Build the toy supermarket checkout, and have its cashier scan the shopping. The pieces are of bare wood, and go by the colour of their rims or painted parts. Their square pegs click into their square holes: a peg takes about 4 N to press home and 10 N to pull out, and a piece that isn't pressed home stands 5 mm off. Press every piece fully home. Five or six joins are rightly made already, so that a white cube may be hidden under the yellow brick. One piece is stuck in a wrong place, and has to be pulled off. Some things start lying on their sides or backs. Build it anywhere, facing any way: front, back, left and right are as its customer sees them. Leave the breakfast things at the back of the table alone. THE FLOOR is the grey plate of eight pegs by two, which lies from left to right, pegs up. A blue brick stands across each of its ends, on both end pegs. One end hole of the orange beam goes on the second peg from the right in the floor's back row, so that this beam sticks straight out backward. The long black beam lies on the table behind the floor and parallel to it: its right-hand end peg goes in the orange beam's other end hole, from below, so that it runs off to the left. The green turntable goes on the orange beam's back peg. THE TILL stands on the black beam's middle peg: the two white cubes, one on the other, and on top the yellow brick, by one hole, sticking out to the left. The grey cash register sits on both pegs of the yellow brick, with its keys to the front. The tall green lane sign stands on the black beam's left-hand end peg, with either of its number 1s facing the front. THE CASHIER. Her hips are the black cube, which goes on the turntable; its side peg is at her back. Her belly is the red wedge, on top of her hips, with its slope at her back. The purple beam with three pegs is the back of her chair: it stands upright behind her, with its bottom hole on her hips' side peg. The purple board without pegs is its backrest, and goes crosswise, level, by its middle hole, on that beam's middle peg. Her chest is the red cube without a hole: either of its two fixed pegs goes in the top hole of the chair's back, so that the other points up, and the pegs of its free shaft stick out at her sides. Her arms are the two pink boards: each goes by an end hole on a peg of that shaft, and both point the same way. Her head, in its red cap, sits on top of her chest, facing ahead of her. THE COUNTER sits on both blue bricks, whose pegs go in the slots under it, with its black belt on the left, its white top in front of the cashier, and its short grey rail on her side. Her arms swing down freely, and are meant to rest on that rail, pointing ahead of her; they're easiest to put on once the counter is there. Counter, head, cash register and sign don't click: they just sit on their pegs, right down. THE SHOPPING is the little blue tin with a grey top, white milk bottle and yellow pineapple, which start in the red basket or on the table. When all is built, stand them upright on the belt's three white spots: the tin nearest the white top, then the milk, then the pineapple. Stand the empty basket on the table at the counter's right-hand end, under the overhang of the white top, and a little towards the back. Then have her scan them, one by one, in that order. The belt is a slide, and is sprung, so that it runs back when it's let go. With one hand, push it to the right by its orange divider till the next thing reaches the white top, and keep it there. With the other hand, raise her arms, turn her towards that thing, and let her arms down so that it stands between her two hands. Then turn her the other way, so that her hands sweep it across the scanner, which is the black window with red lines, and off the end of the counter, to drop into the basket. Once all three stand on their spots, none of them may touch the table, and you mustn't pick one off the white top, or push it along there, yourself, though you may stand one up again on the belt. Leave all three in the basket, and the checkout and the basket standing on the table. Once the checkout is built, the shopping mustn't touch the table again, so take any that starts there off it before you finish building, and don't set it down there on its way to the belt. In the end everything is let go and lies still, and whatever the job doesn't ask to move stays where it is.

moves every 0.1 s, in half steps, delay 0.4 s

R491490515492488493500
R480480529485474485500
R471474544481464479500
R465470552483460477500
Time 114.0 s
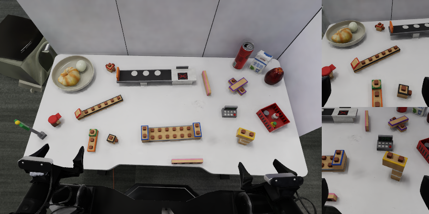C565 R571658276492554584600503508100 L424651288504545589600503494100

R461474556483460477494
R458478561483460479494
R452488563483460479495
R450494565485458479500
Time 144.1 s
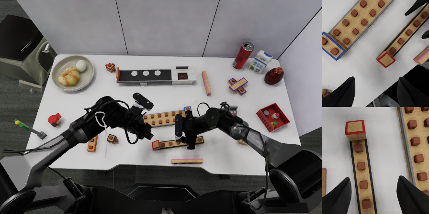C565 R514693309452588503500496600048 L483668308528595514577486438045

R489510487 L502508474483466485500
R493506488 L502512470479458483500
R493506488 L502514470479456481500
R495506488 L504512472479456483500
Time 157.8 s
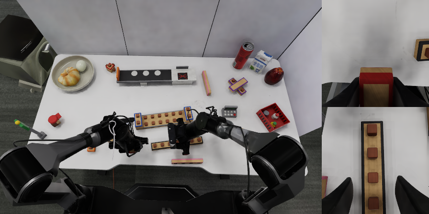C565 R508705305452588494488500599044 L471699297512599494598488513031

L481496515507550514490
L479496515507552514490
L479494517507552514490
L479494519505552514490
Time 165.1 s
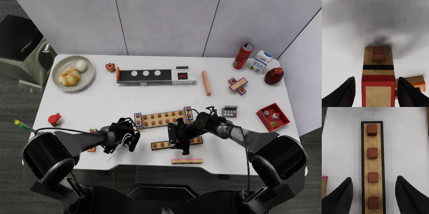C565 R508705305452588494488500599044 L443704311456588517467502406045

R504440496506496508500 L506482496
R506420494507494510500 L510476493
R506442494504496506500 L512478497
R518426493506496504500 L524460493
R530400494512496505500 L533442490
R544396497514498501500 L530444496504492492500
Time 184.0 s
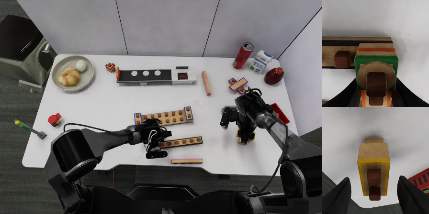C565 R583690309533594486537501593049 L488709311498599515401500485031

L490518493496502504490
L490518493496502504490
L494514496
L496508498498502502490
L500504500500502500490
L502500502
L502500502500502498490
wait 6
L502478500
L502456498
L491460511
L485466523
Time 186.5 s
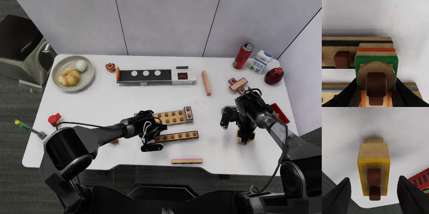C565 R583690309533594486537501593049 L483705317497599516401500486031

L497482512
L500482508
L504482504
L506482502
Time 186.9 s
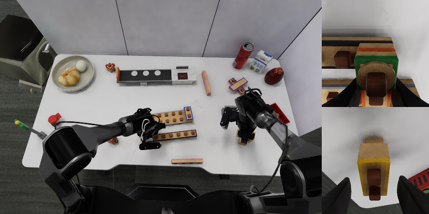C565 R583690309533594486537501593049 L482706319497599515401499486031

L508482502
L508482500
L508482500
L506486500
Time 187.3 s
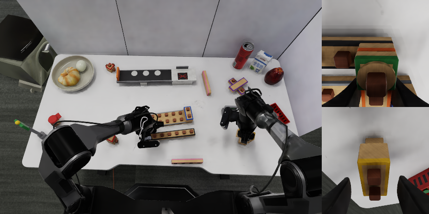C565 R583690309533594486537501593049 L480706320497599515401499486031

L504492498
L502496498
hold
hold
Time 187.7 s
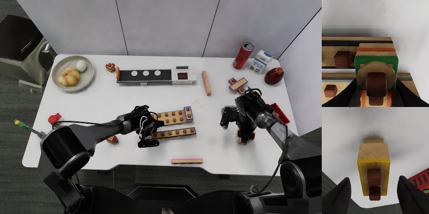C565 R583690309533594486537501593049 L481704320498599516401500485031

hold
hold
L500506496
L498512494502500500490
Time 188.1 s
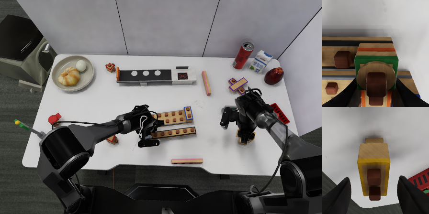C565 R583690309533594486537501593049 L481703320498599515401500485031

L498516492
L496516492
L498510498
L498508502
L498510502
L498512500
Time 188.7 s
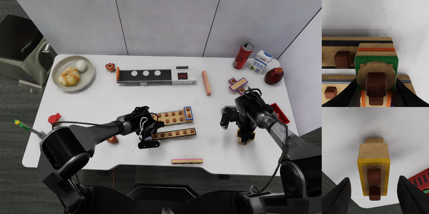C565 R583690309533594486537501593049 L481704319497599515401500484031

L496514500
L496516500
L496518500
L496518500500500502490
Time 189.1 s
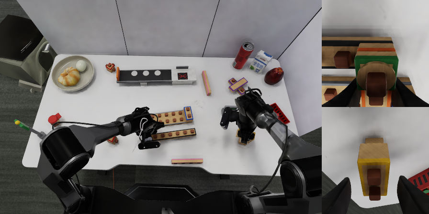C565 R583690309533594486537501593049 L481705319498599515401500484031

L496518500
L496516500
L496514500
L496512500
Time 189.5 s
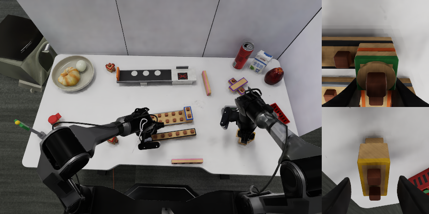C565 R583690309533594486537501593049 L481705319498599516401501484031

L496512500
L496512500
L496512498
L496510498
L498510496
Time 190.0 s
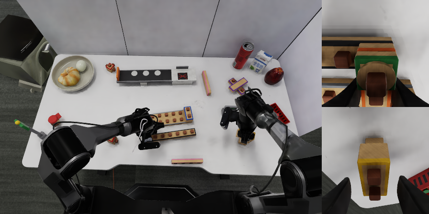C565 R583690309533594486537501593049 L481706319498599516401501484031

L498508496
L498506496
hold
hold
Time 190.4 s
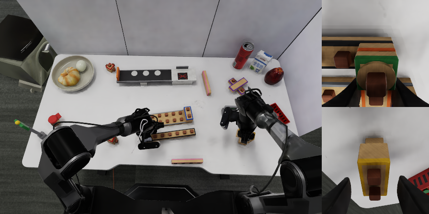C565 R583690309533594486537501593049 L481706319497599517401500484031

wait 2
L496504496
L494510496496498502490
L492514494
L490518495496498504490
L490524493494498504490
L487528491494498506490
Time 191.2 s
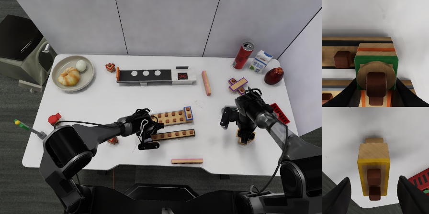C565 R583690309533594486537501593049 L480708319497599516401500485031

L487522491494498504490
L487520491494498504490
L485520491494498506490
L487520491494498506490
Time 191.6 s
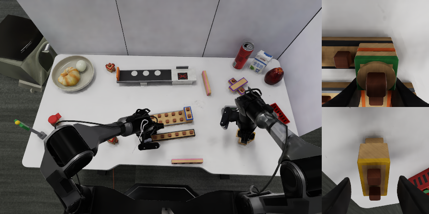C565 R583690309533594486537501593049 L480709319498599516401500484031

L487520491494498506490
L487520491494498506490
L487520491494498504490
L488520493494498504490
L492516494496498504490
L494512496498498502490
L496508500
L498504502500498500490
L500500506502498500490
L500500506
L500500504
L500500504
L500500504
L500500504
L500500506
L500500504
L500500504
L500500504
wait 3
R500500500500500500506
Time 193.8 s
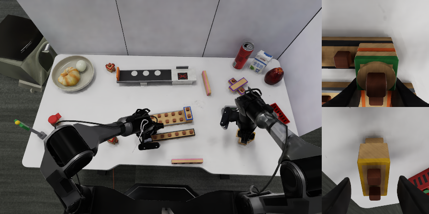C565 R583690309533594486537501593049 L480709319497599516401500483031

R498500500500500500506
hold
hold
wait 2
R496492502 L500500502500502498515
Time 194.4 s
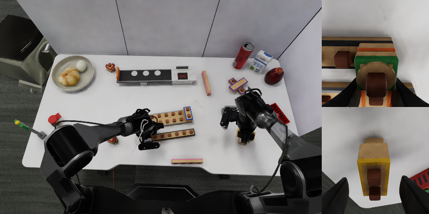C565 R583690309533594486537501593054 L480709319497599516401500483031

R492484502 L500500502500502498515
R496494502 L504488496500502500512
R500506500 L504468492
R500508500 L501444488
R500508500 L501424484
R500506500 L485424481500488504500
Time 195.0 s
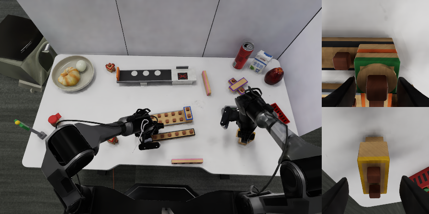C565 R583689309533593486537501593054 L480709319497599516402500483044

R500506500 L469434480500472506500
R500506500 L455454477501460510500
R500506500 L451468477503456512500
R500504500 L449480479505456514500
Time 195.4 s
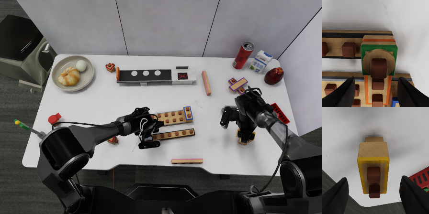C565 R582689309533593486537501593054 L481703319497599517402500481045

L445488477505456514500
L442494473507456514505
L442496473507458516505
L442500473509458515500
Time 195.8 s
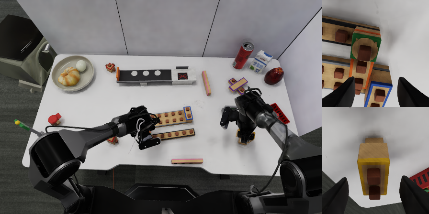C565 R582690309533593486537501593054 L475696317489598516409497459045

L442500475511458515500
L442502475513458513500
L442500475515458513500
L459496480511472509500
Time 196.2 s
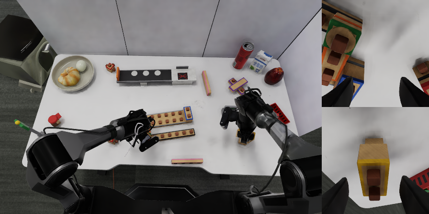C565 R582690309533594486537501593054 L468697314479597516421493439049

L463494482511476509500
L463494484511478509500
L463496482511478509500
L469494486506484508500
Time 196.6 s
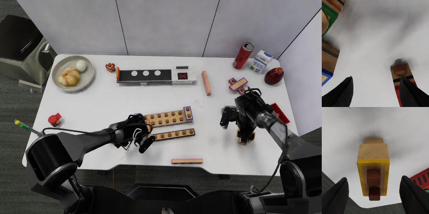C565 R582690309533594486537501593054 L460699311468593516442494419049

L473492488506488508500
L475490487506488508500
L473490488506488508500
L473490488506488508500
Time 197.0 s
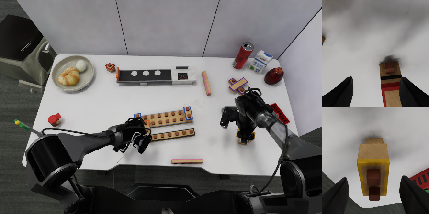C565 R582690309533594486537501593054 L455700310462591517454497411049

L471490488506488508500
L475488487506490508500
L481488489502496506500
L487488491
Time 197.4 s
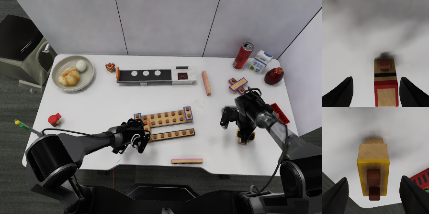C565 R582690309533594486537501593054 L453700309459589517462500408049

L490488493
L490490493
L490490493
L492492494
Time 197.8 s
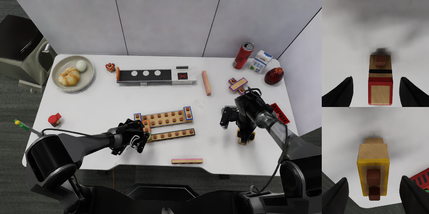C565 R582690309533594486537501593054 L451700308456588517467502405049

L496494496
L498498498
hold
hold
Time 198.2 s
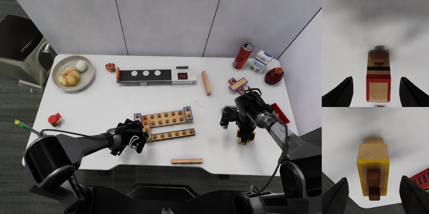C565 R582690309533594486537501593054 L450699308455588517468502405049

hold
hold
R506518498
R512534497502498500500
